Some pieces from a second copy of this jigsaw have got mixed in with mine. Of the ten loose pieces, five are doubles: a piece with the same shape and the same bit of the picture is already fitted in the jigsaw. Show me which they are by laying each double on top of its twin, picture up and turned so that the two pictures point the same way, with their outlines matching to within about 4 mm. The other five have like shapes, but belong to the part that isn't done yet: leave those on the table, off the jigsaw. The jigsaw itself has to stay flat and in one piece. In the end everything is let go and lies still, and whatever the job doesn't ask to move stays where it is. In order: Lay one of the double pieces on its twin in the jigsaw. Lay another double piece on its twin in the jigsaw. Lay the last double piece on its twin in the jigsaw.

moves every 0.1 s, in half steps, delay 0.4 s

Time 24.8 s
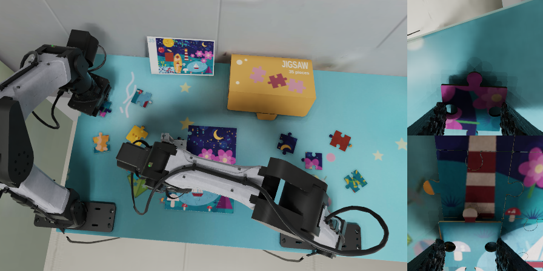C574 R479712279501600500600499495043 L428713333501600496540503592044

R502500500500500500515 L500446500
R502498500500500500511 L519442489500520500490
L535452473498540500490
R500472502 L556474450494564501490
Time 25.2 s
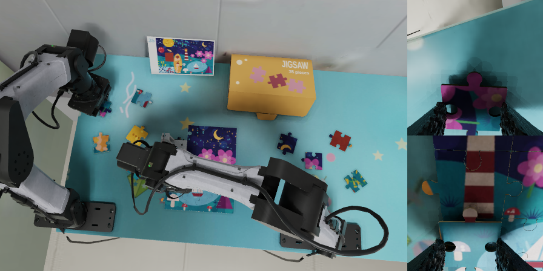C574 R480712279501600500600499495043 L428713333501600496540503592044

R500444502 L567486443492582503490
R529436506500486500511 L578488437494598503490
R558430510502472502511 L585492430496608503490
R603434514502452502506 L591498423496618503490
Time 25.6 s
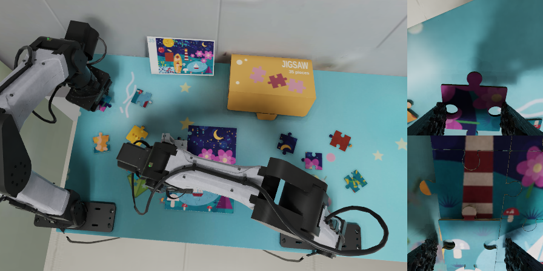C574 R480712279502600500600498495057 L432704333501600499549500587044

R634438522504438499500 L592504419495624505490
R653448530506422501500 L594512417495630507490
R660458533508412501500 L596514418495634507490
R670468536508400501500 L599514422497636506490
